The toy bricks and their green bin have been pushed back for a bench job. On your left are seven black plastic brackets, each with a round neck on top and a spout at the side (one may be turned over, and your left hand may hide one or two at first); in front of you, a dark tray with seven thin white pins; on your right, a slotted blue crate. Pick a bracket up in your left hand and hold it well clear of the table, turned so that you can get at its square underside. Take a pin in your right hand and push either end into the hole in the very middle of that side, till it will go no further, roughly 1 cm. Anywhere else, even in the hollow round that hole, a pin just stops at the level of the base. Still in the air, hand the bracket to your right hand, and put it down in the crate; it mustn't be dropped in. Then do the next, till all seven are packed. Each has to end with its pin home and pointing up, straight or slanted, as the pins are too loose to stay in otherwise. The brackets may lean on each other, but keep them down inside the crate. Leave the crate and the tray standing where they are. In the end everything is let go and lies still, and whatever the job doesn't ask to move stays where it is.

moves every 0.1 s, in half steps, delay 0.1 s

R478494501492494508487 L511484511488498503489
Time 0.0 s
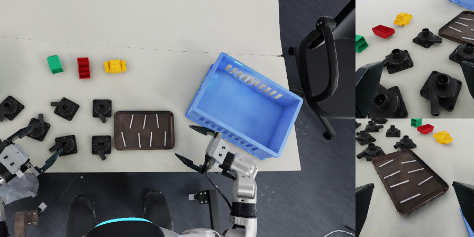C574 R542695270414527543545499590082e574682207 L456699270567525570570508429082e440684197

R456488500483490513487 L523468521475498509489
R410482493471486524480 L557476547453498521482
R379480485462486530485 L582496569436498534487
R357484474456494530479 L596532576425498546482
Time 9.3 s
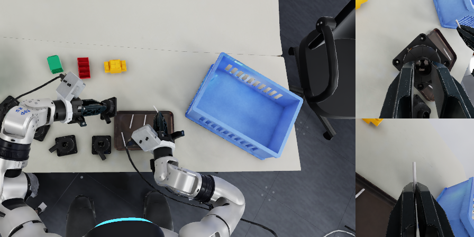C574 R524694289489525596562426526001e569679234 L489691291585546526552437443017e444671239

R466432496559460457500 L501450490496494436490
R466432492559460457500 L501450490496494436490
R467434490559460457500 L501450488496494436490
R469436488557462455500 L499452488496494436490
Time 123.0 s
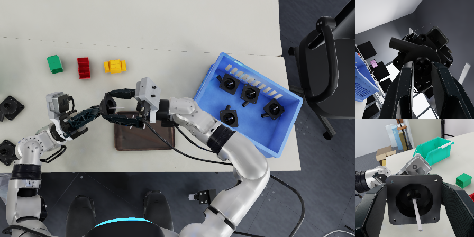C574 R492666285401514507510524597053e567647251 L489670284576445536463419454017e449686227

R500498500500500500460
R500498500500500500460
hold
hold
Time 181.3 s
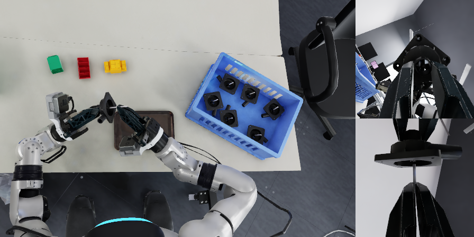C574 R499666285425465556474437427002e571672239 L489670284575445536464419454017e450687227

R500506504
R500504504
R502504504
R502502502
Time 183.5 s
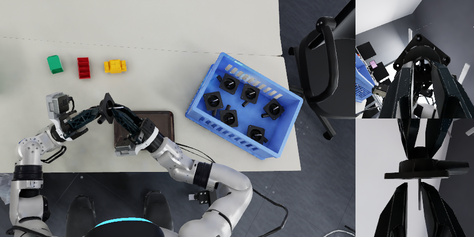C574 R496668285425467557472437428014e569674240 L489670284575445536463420453017e450687227

R502492498
R500492498
R500492498484496493512
R502494498465492482512
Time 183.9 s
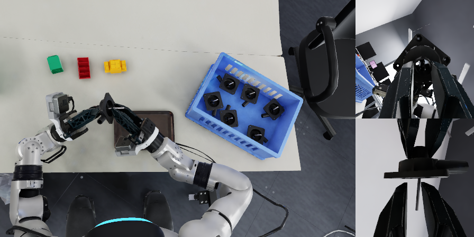C574 R497667285424468557472437428019e571670241 L489670284575445536463420453017e450687227

R500500498431490476519
R496504496409488475513
R493508490395486480518
R495512488389488486513
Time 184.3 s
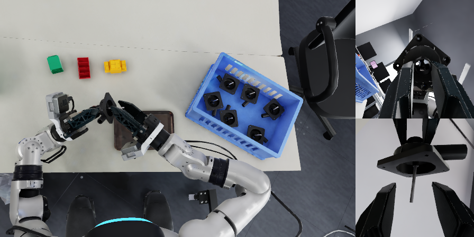C574 R497666286419507558463417459043e575658242 L489670284575445536463420453017e450687227

R497512488386488494519
R500506492386492500513
R502502496387494508519
R500498496389496516513e474512527
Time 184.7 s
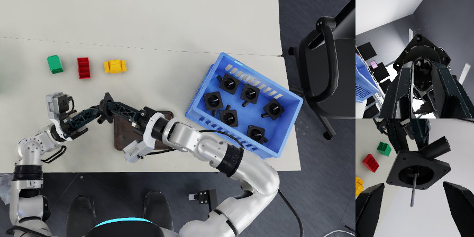C574 R497668284418544536459410516067e573651246 L489670284575445536463419453017e450687227

R504494498390500524507e475524525
R504488500394504528500
R506488502396508534500
R504488504398512538500
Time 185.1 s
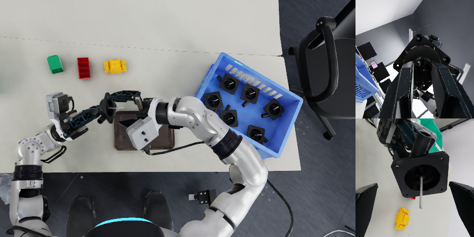C574 R497670283412547506469434568074e569654249 L489670284575445536463419453017e450687227

R506490504400520540500
R504488504401524543500
R504490502403528545500
R502490502405532547500
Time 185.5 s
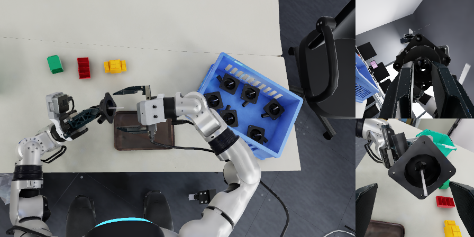C574 R498671283404527497492482598074e569660248 L489670284575445536463419453017e450687227

R502488502417534543500
R502486502428534540500
R502484502444530531500
R502486502457524524500e509526476
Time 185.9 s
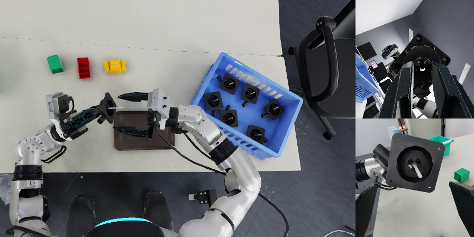C574 R498672282401507511512527595074e571665244 L489670284575445536463419453017e450687227

R494488502475514515500e499522488
R484492505489506509500
R484492505498502506500
R486498505
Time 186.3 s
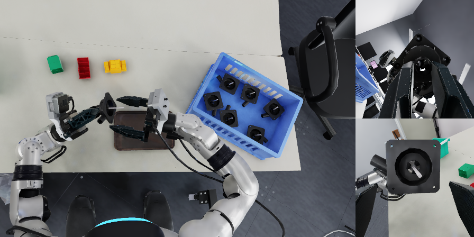C574 R495672282401502515515538591074e571669242 L489670284575445536463419453017e450687227

R494500506
R498496506
R502494506
R502494504
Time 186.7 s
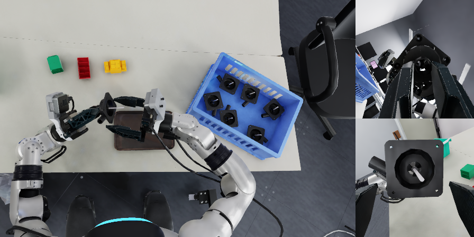C574 R494672282401502516515538591074e570669242 L489670284575445536463419453017e450687227

R502494504
R502494504
R502496504
R502496504
R502498502
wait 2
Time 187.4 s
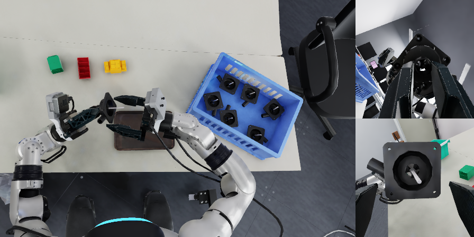C574 R494672283401502516516538591074e570669243 L489670284575445536463419453017e450687227

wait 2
R500500500500500500460
R500500500500500500460
R500500500500500500460
R500500502500502500460
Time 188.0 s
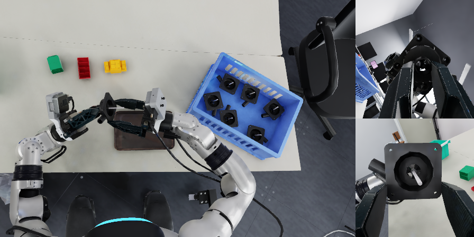C574 R495672283401502516515538591053e570669243 L489670284575445536463419453017e450687227

R500500502500500500460
R500500500500500500460
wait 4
L500500500500500500523
L500500500500500500523
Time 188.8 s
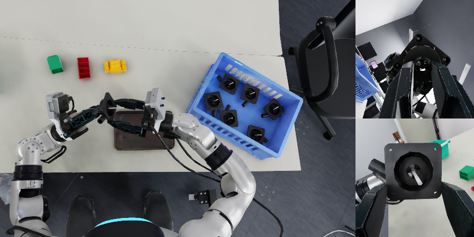C574 R495672283401502516516538591053e570669242 L489670284575445536463419453019e450687227

R514494501 L482512491500500500518
R528486500 L467524484
R560486505492508492490 L455536477513494523500
R580492507485514483490 L453536473526488544500
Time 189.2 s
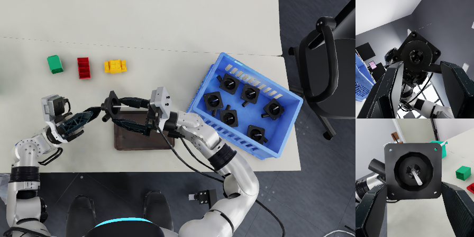C574 R500671284402504519519538590053e574665240 L484673282576445535465420451039e447686225

R605504514476524473490 L463522478539482558500
R619514521470530466490 L477508483545482563500
R631524523468536464490 L483496489548480565500
R635530526468538464490 L480494493548478565500
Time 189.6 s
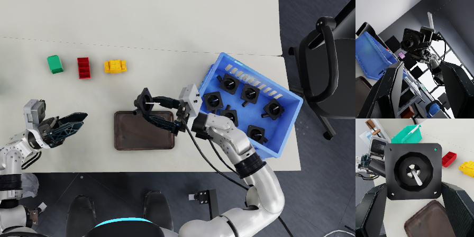C574 R519672287409525532540544581053e581656234 L479676278587464533495425434039e441683221

R637534522468540464490 L480492495548478565500
R641536520468544464490 L480492497550478565500
R643538516468546462490e505476480 L480492497550478565500
R648542512470548462490e503486488 L478492499550478565500
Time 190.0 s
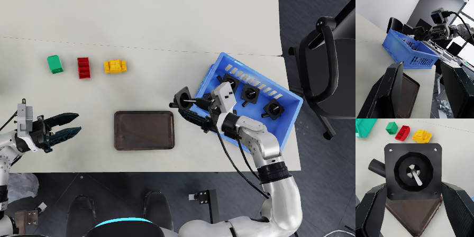C574 R542677290427551545567545559053e583646228 L476675277592490537527451417039e436679215

R654544509472550458490 L478490499545482559500
R658544505472552456490 L480488501541484552500
R658544499472554456490 L482490503532486542500
R661550493473556454490 L484492503526488534500
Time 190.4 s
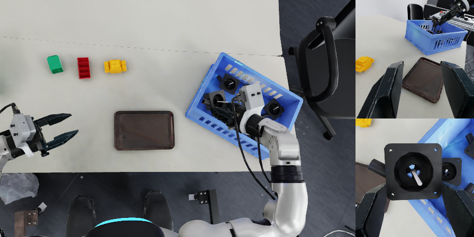C574 R570684293460575553592531526053e583645228 L474674275588511545546488412039e432676211

R649554488470554458490 L488494503515490519500
R639552486472552458490 L490496503509494511500
R617556483472548462490 L490498505504496504500
R597560481474542466490 L490498505504496504500
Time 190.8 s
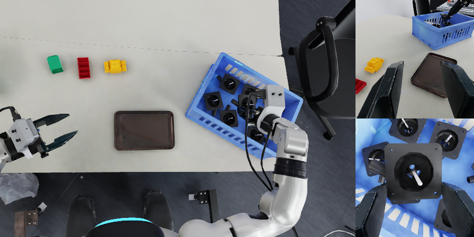C574 R591693293493587548599510495053e582647232 L474674275587514548549496413039e431675209

R561562483481526479490 L490500505502494504500
R541562484489514487490 L490500505502496504500
R525554489494506492490 L492498504
R516548493496504494490 L494500502
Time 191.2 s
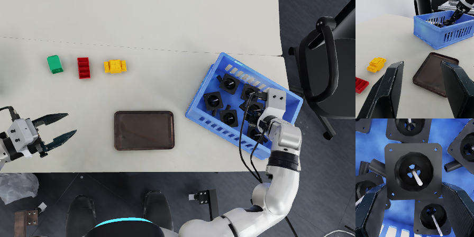C574 R596703292504591542599503485053e581651235 L473674276586515549550497414039e431675209

R514536493498502494490
R515530491
R512520495
R510516497
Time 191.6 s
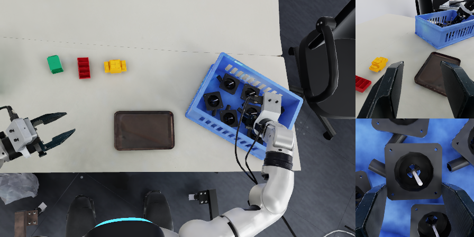C574 R597708291505591542599501484053e581654235 L472673276586515550550498414039e431674209

R512510493
R513506491
R513506491
R513504491
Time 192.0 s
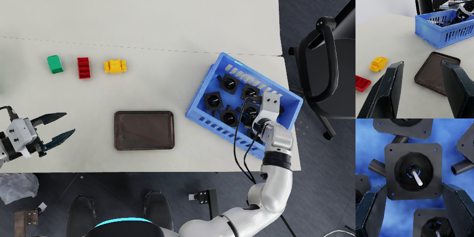C574 R597709292505590543599502484053e580655235 L472674276586515550550498414039e431674209

R511504491
R508502492
R508502494
R506502494
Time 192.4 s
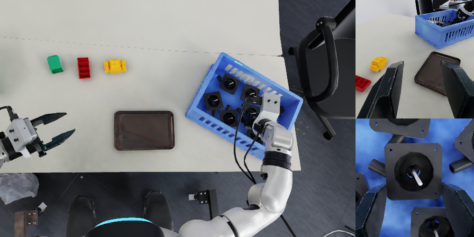C574 R598709291506591542599501484053e580655235 L472674276586515550550498414039e431674209

R504502496
R502502496
R502502496
hold
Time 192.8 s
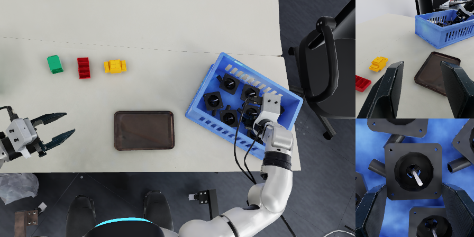C574 R598709291506591542599500484053e580655235 L472674276586515550550498414039e431674209

hold
hold
R500500498500500502514
R500500500500500502511
R498500500500500502508
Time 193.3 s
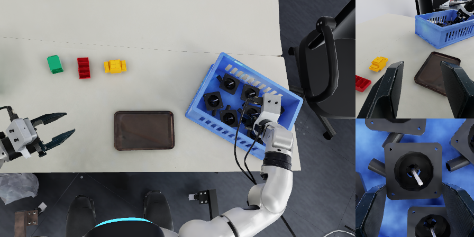C574 R599710290507591540599500483063e580655235 L472674276586515550550498414039e431674209

R498496506
R496496508
R498496506
R498490504
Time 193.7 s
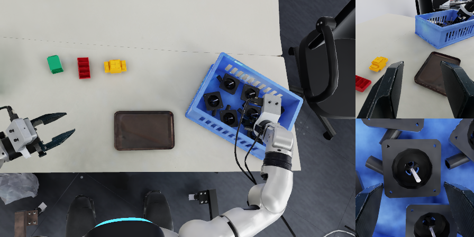C574 R598710290506591541599501483063e581654235 L472674276586515550550498414039e431674209

R498482502
R500466502
R500454502
R492438500502494502500
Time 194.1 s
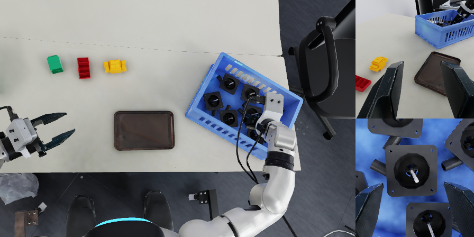C574 R599704291506591542599501483063e581652234 L472674276586515550550498414039e431674209

R488428495504488502500
R450434503515462511500
R413448511523440519500
R379462519533426526500
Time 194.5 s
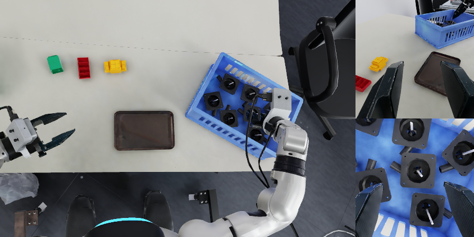C574 R593693291494588548600506501063e582647231 L472674276586515550550498414039e431674209

R360468524536422528500
R351472512542424528500
R348470503547426527500
R351462476551432525500
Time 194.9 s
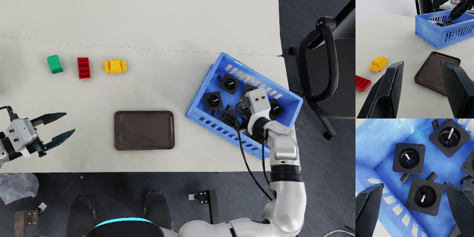C574 R570692292459574553587515547063e584644225 L472674276586515550550498414039e431674209

R352450458555434525500
R375446445547450519500
R389442446541460518500
R420452453529476512500
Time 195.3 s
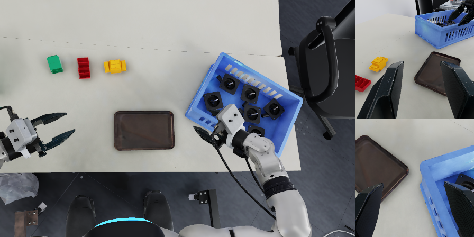C574 R550686282435556551565506576063e584639221 L472674276586515550550498414039e431674209

R442464461521484511500
R469478478512494509500
R488490491504498506500
hold
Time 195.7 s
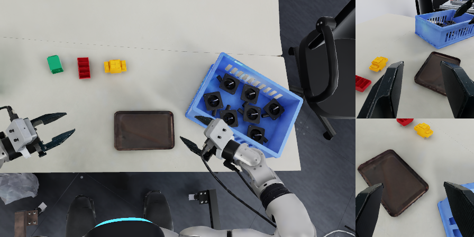C574 R542681277429548551558500581063e582632220 L472674276586515550550498414039e431674209

hold
R504500502
R504500502
hold
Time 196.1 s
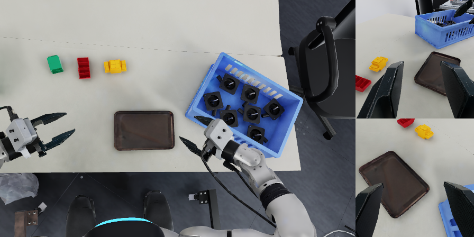C574 R542681277429548551559501581063e582632220 L472674276586515550550498414039e431674209

hold
hold
hold
hold
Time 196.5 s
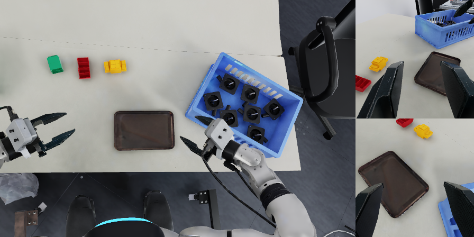C574 R543681277429548551559501581063e582632220 L472674276586515550550498414039e431674209

hold
hold
hold
hold
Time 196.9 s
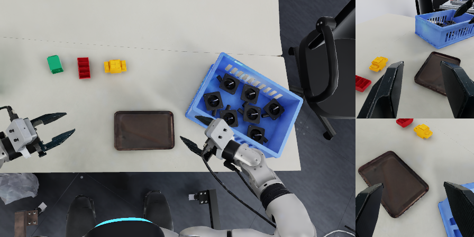C574 R543681277429548551559501581063e582632220 L472674276586515550550498414039e431674209

hold
hold
hold
hold
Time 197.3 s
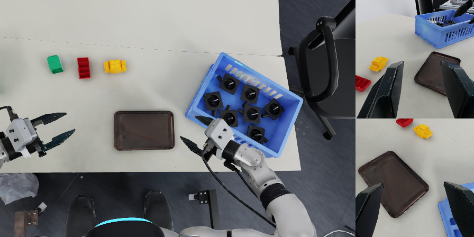C574 R543681277429548551559501581063e582632220 L472674276586515550551498414039e431674209

hold
hold
hold
hold
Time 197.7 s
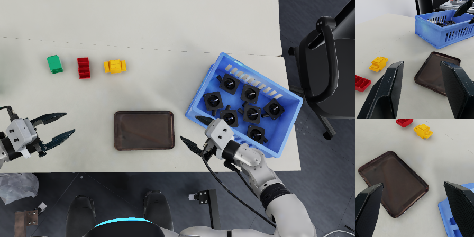C574 R543681277429548551559501581063e582632220 L472674276586515550550498414039e431674209

done
